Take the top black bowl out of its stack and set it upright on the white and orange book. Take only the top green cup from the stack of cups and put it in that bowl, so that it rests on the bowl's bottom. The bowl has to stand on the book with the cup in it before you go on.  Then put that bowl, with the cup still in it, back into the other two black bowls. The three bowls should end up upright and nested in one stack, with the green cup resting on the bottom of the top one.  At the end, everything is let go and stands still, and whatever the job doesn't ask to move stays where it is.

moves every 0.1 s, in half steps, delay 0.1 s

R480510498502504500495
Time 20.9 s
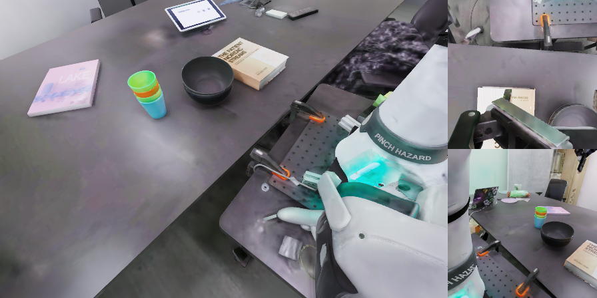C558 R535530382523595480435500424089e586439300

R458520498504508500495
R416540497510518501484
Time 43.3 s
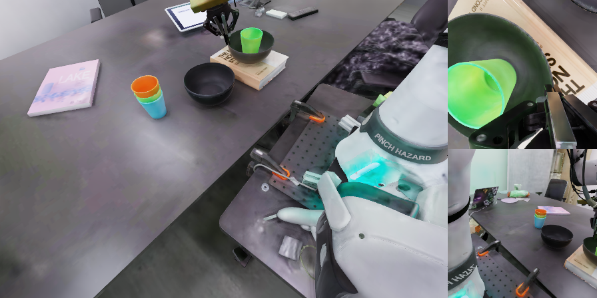C558 R501597424526597499403526502004e540464345

R503464492496500496500
R487430483498500498497
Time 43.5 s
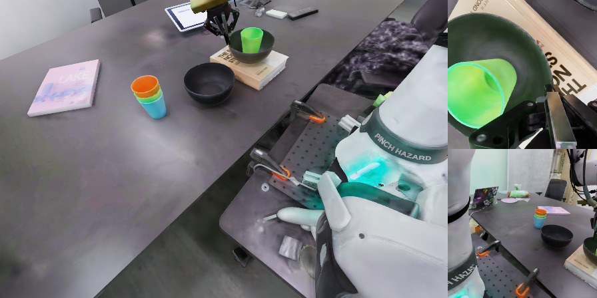C558 R501596424527596499404527502004e540464345

R470398475502500500497
R443394439
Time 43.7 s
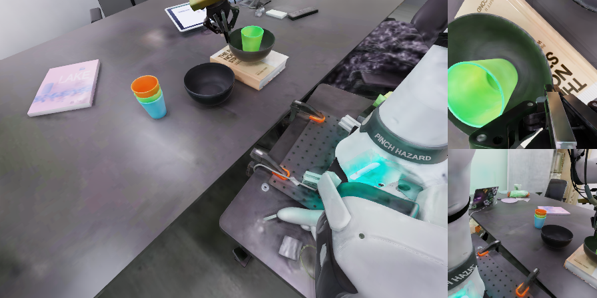C558 R500593424528596498404528502004e540463344

R422402405
R408434376500500498497
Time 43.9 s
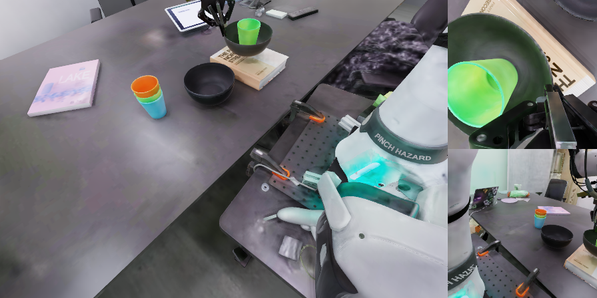C558 R496586421527596499404527502004e541461341

R403462361
R408484358500500496497
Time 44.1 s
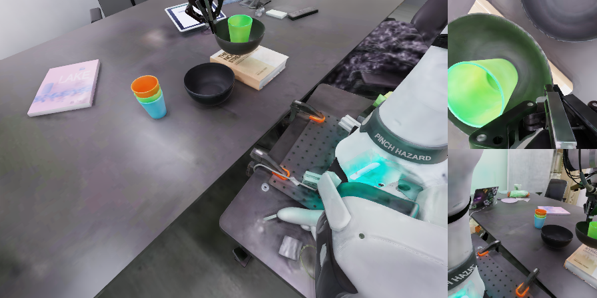C558 R487581413528596500404528502004e540459337

R411494362501500494497
R424498377
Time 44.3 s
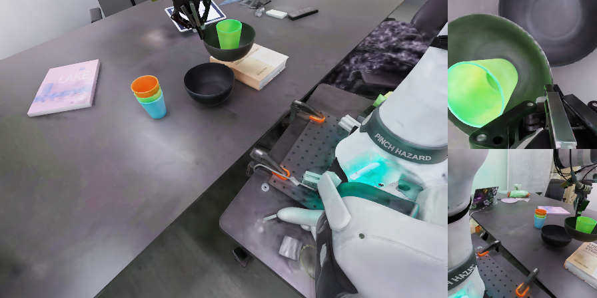C558 R479581402529596500404529502004e538458334

R431500392
R448510421
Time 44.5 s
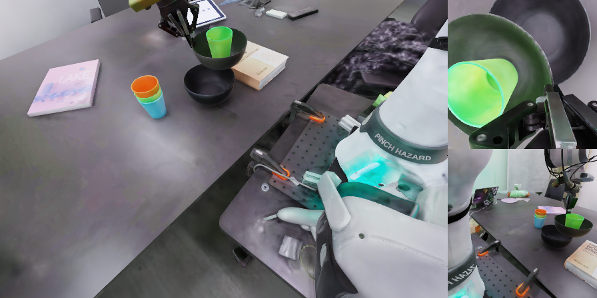C558 R472581393530595500405530501004e536458331

R464520445
R482518470
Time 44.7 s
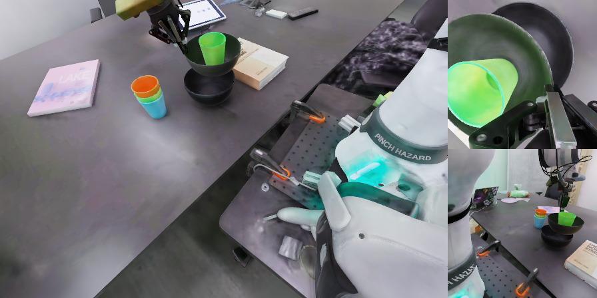C558 R467582386530595501405530501004e535458329

R491510487
R494502496
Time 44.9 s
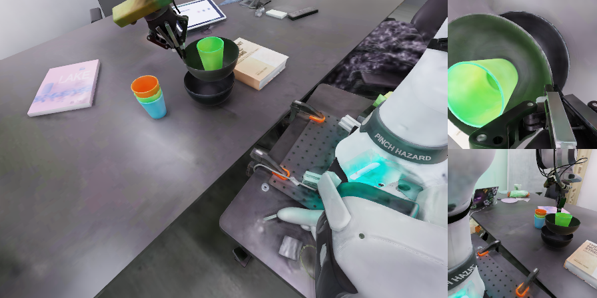C558 R466584384531595500405531501004e534459329

R492496497
R492494497
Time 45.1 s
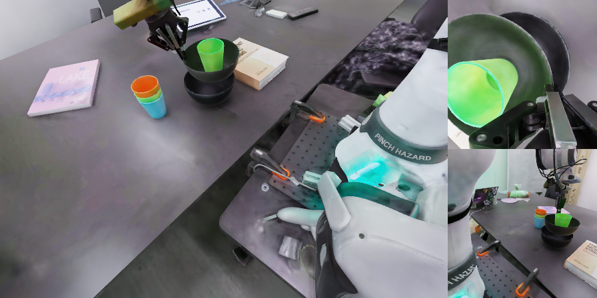C558 R467584384531595500405531502004e533459329

R492494497
R494496498
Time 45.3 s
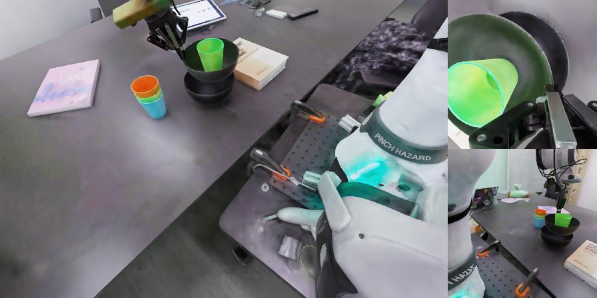C558 R466584384531595500405531502004e533459329

R496498496
R499498494
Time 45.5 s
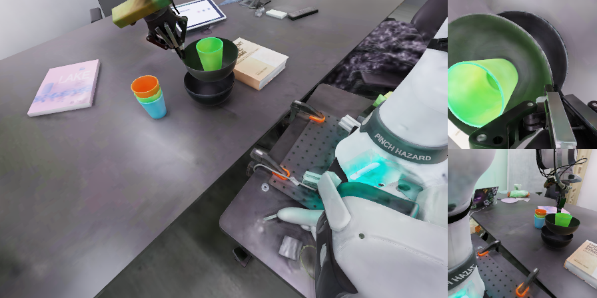C558 R466584384531595501405531502004e533459329

R499500494
R499500494
R499500494
R500500496
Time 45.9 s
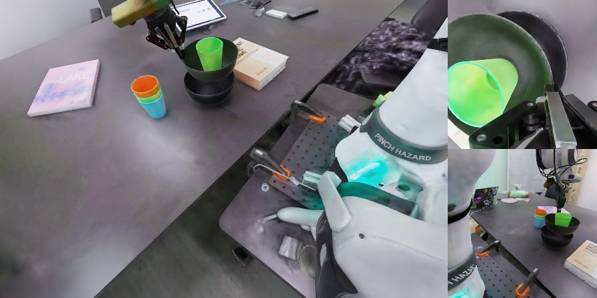C558 R466584384531595501405531502004e533459329

hold
hold
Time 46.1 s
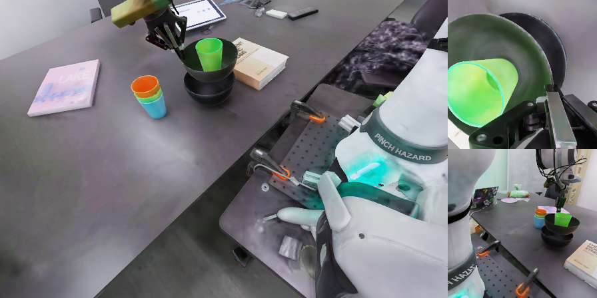C558 R465584384530595500405530502004e533459329

hold
hold
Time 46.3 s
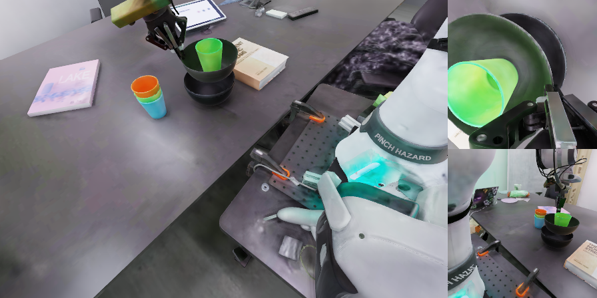C558 R465584384530595500405530502004e533459329

hold
R488516499500500504497
R474534498501500506497
R474564498501500506497
R478592498
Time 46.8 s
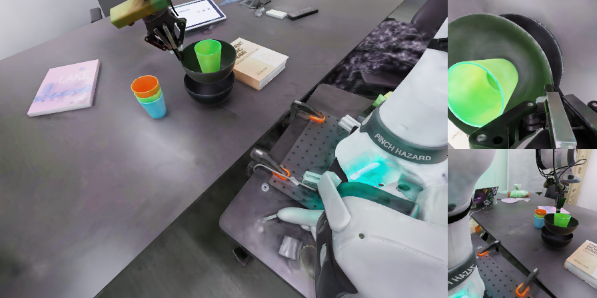C558 R464585383529596500404529502004e532460329

R488596499
R492590499
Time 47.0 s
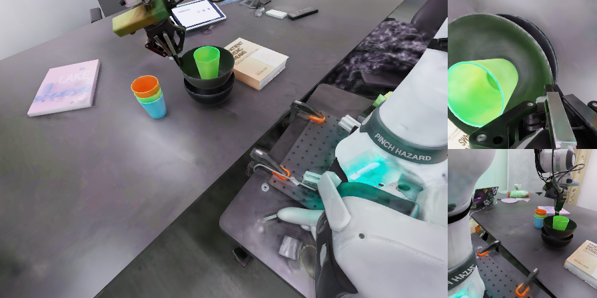C558 R463591383528596500404528502004e530462330

R498560498500500498497
R502532496498500496497
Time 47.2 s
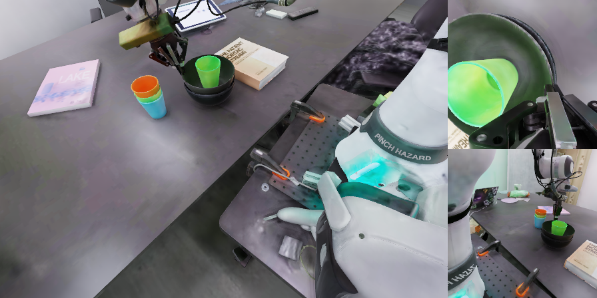C558 R463599382529596499404529502004e528465332

R498510498
R496500502
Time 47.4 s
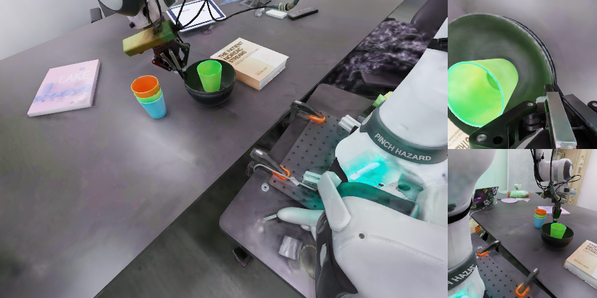C558 R464600382529596499404529502004e527466332

R496500502
hold
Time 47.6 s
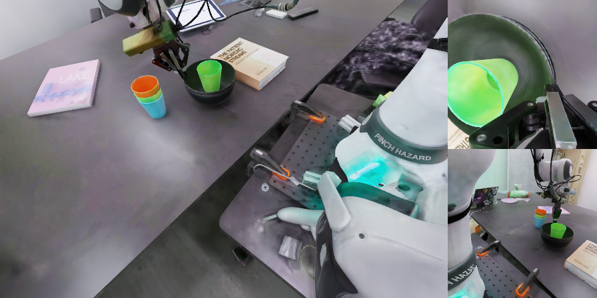C558 R464600382529596499404529502004e527466332

R498500500498500498524
R498500500498500498524
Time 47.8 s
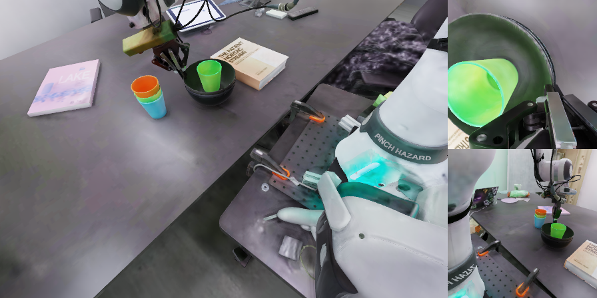C558 R463600382529596499404529502005e527466332

R498500500498500498522
R496504500500500498512
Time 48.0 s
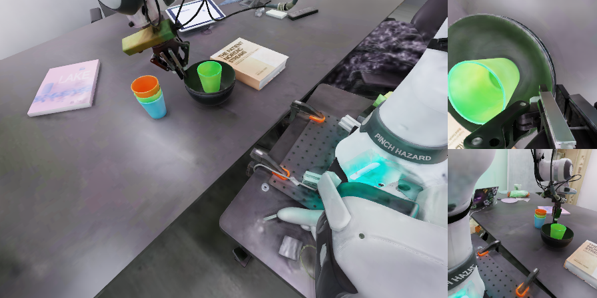C558 R463600382530596499404530502020e527466332

R498506500
R498508500
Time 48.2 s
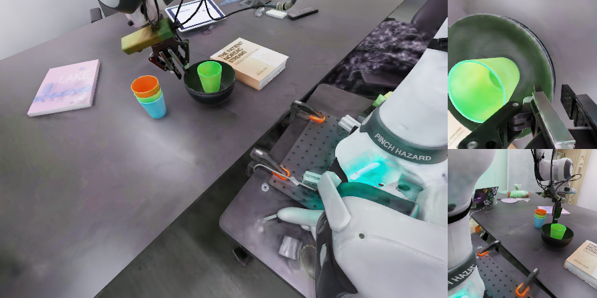C558 R463599382530595499405530502027e527466332

R500506500
hold
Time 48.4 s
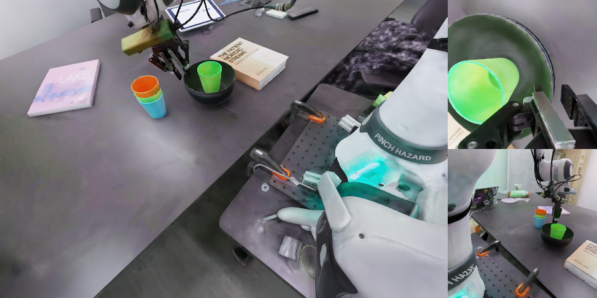C558 R463600382530595498405530502027e527467332

hold
hold
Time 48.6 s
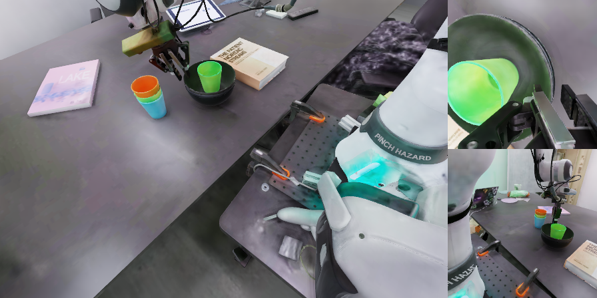C558 R463601382530595498405530502027e526467332

R496470498498500498500
R494444496496500496500
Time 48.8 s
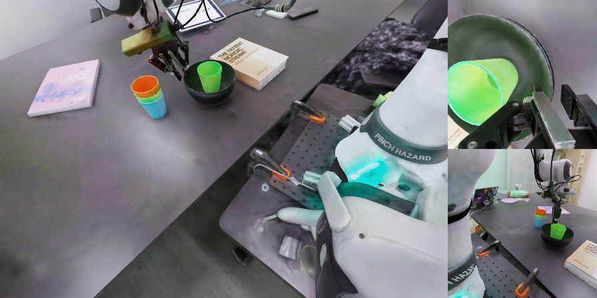C558 R463600382530595498405530502027e526467332

R474402500498500498540
R458368502502500504540
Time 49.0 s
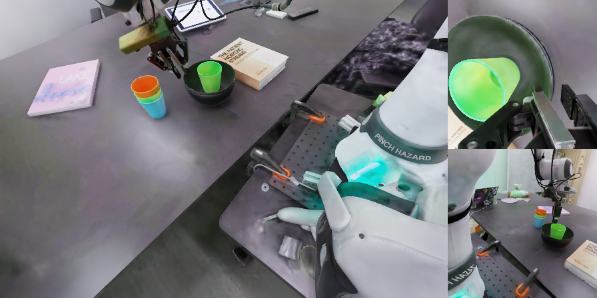C558 R462597382532595498405532502029e526467332

R458368500501498506540
R468382497502500504540
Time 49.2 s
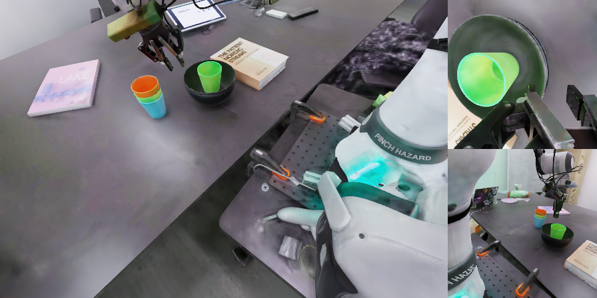C558 R459588383532595499405532502045e527465331

R486426495500500502540
R496466496498500502530
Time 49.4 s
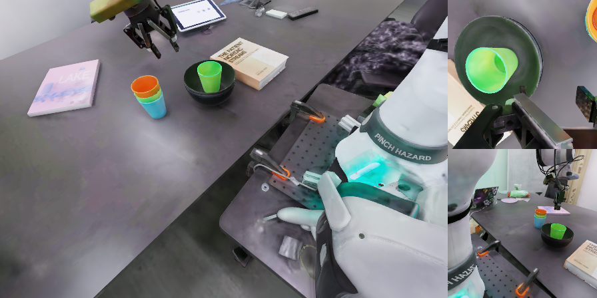C558 R456579383530595499405530502064e529463329

R504492496498500500521
R506502497498500500511
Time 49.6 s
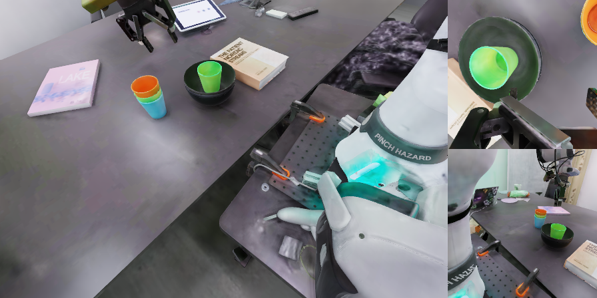C558 R455576383530595499405530502083e530462329

R506502499
R506502499
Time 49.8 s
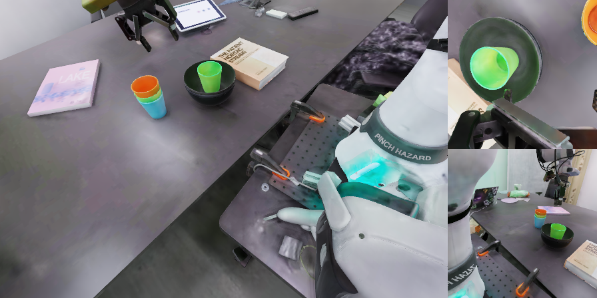C558 R455576383530595499405530502089e530462329

R504502498
R504502498
R504502498
R504502500
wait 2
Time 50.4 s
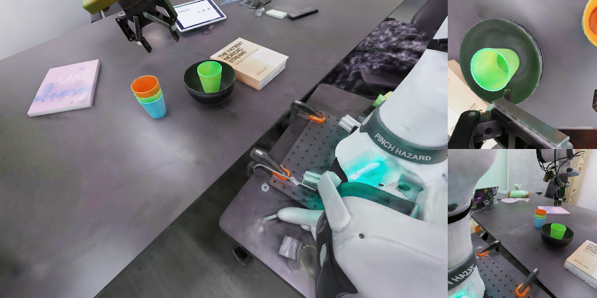C558 R455577382531595499405531502089e530462329

hold
hold
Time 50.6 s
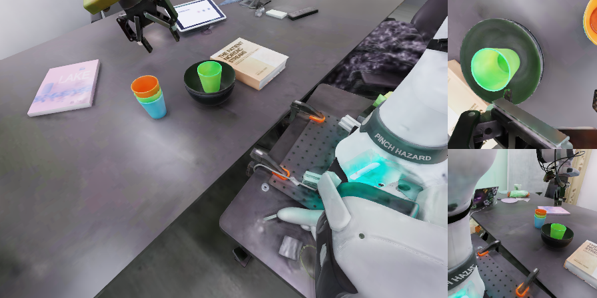C558 R456577383531595499405531502089e530462329

hold
hold
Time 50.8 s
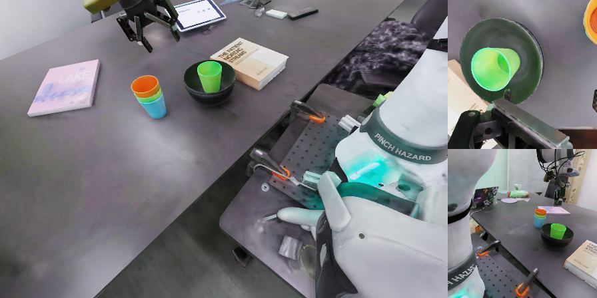C558 R456577383531595499405531502089e530462329

hold
hold
